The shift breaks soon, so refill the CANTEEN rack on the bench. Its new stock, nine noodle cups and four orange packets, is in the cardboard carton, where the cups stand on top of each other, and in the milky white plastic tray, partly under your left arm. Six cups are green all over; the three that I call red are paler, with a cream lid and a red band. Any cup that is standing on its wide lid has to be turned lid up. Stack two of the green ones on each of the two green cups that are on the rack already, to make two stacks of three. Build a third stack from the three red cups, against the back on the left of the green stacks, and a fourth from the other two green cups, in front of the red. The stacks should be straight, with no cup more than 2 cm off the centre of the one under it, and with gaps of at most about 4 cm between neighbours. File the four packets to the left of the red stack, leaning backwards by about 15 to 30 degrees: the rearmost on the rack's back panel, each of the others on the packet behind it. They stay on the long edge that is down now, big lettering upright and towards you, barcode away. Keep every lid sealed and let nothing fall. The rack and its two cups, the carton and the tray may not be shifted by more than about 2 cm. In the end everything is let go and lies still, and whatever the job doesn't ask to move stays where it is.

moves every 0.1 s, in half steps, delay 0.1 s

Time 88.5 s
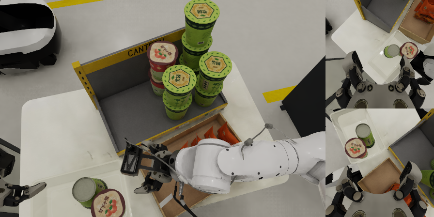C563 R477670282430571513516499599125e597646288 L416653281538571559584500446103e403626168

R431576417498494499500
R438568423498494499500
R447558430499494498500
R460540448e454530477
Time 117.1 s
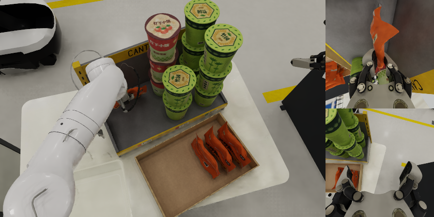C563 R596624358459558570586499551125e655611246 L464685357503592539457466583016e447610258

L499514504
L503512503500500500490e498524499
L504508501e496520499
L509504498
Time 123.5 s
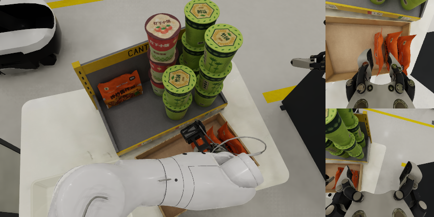C563 R596624358459558570586499551125e655611246 L535688307494585553586478546039e470599260

L501542496
L498526499
L495520495
L491518494
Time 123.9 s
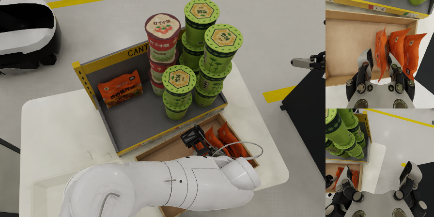C563 R596624358459558570586499551125e655611246 L535695307492585552586479547039e472603261

L490518491e498496499
L491512494e498494499
L493508496
L495512495
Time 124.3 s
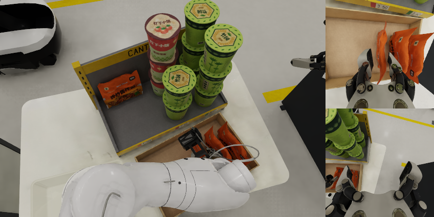C563 R596624358459558570586499551125e655611246 L533698306492585552585479547039e472604261

L493514494
L493514494
L495510495
L499506496
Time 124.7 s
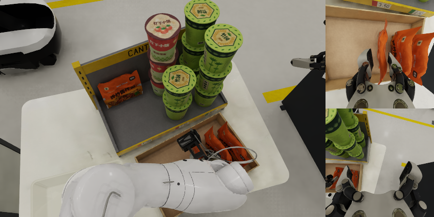C563 R596624358459558570586499551125e655611246 L532700306492585553586479547039e472604261

hold
hold
hold
L499500498498500499461
L498500499500500500461
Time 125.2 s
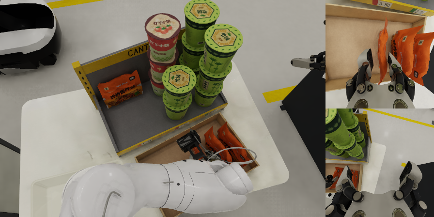C563 R596624358459558570586499551125e655611246 L532700305492585552586479547027e472605261

L500500500500500500474
L500500500500500500483
L500500500500500500484
L500500500500500500485
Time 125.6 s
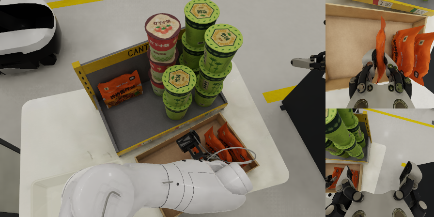C563 R596624358459558570586499551125e655611246 L532700305492585552586479547016e471603261

L500500500500500500485
L498482499
L497464497
L494426498
L492400498
L493382502502504499490
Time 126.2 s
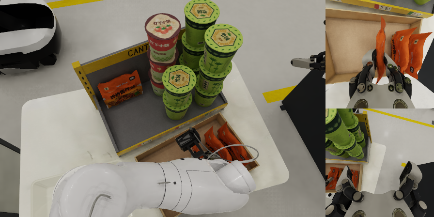C563 R596624358459558570586499551125e655611246 L531691304492586551586480548016e469598260

L494378500502508501490
L482414504505526504490
L473450507508546508490e434464476
L448482509504550509490e417474471
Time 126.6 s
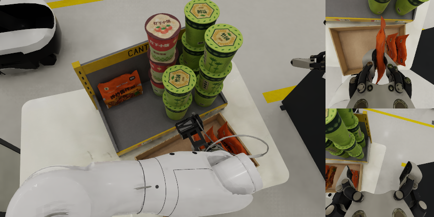C563 R596624358459558570586499551125e655611246 L528671305500584554594481529016e457586255

L431490517506550510490
L413502524506546510490
L407510522506550510490e433446440
L396514532505548512490e448440438
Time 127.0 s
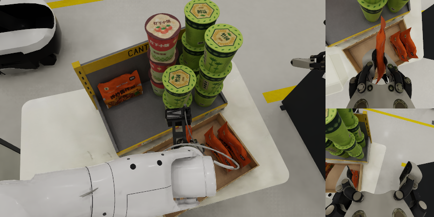C563 R596624358459558570586499551125e655611246 L517670308514582555599484497016e443583249

L388512540507544514490
L396516548505542514490
L394516556507540514490
L402516564506538516490
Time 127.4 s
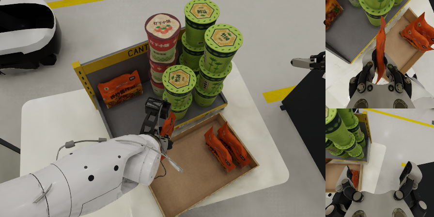C563 R596624358459558570586499551125e655611246 L496674317529582550590494457016e434576240

L408516570506538516490
L420512580507540519490e491538518
L427514584507538521490e498546529
L442508592508538517490
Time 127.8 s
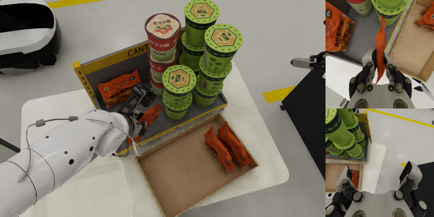C563 R596624358459558570586499551125e655611246 L480677331533584544573507432016e434581243

L449508596510540517490
L453508591508536515490
L455508581507530512490
L464506563506522510490
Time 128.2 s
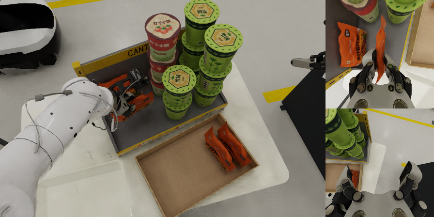C563 R596624358459558570586499551125e655611246 L471679347536585538549517414016e439592251

L473506547505514505490e522560525
L487504525501506502490e507536512
L497500512
L505496504
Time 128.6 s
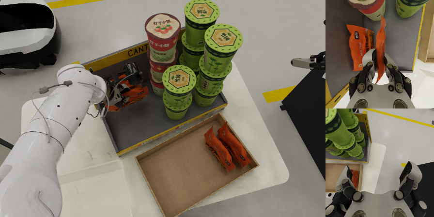C563 R596624358459558570586499551125e655611246 L467680353535586537543520412016e442600255

L501496502
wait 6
L497508503499500502490
L496516507499502504490
L494520507498502506490
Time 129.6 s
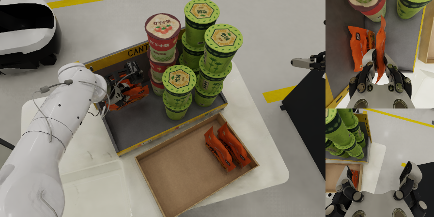C563 R596624358459558570586499551125e655611246 L468681354535586536542520412016e444601256

L492518506
L491516504498500506490
L493516504498500506490
L495516505
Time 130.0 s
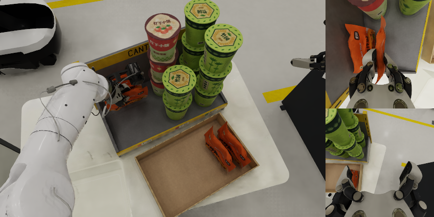C563 R596624358459558570586499551125e655611246 L467683355533588536541520411016e446604257

L493514504499500504490
L494508500
hold
hold
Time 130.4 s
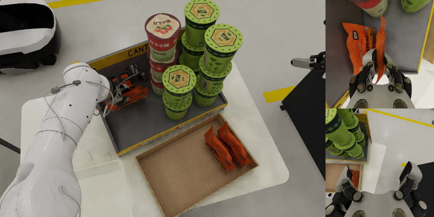C563 R596624358459558570586499551125e655611246 L467685356531588535541521411016e447607258

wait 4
L498500501500498500530
L498500501500498500530
L500500500500500500523
L500500500500500500506
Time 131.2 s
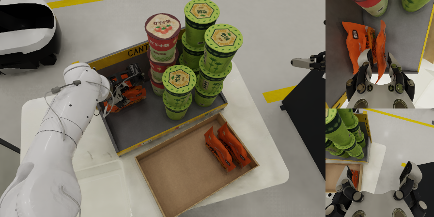C563 R596624358459558570586499551125e655611246 L466685356531588535541521411043e447606258

hold
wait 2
L496498505506500500500
L494496513512500501500
L491494518520500503500
